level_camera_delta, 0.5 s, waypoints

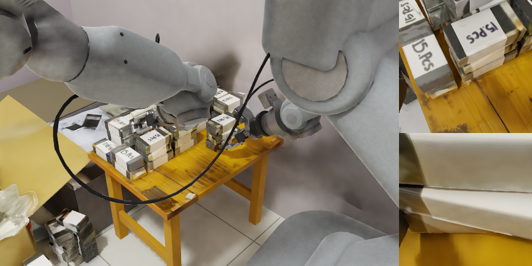R 78 665 973, -53 67 52, 69 -1 73, 89. L -98 513 803, -25 72 65, 93 0 36, 100. Camera 679, 0 55 84, 100 0 0

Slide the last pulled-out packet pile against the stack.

R498499499500500500511 L500501500500500500500
